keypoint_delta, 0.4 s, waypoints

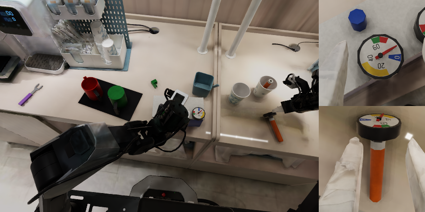R 483 675 328, -10 96 27, 97 3 25, 33. L 69 598 292, 39 60 70, 86 3 -50, 62. Camera 762, 0 89 45, 100 0 0

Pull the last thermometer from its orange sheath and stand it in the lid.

R491505501512508472522505469 L500500500504500498496500503
